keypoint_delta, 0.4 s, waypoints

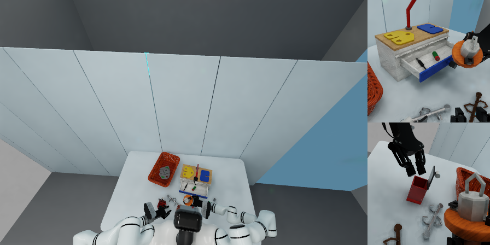R 69 1207 316, -77 53 35, 20 -32 93, 30. L -91 1203 255, 70 57 43, 57 -8 -82, 27. Camera 1340, 1 73 68, 100 -2 0

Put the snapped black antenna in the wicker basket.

R450527498536523530518537475 L500500500497501504502500496
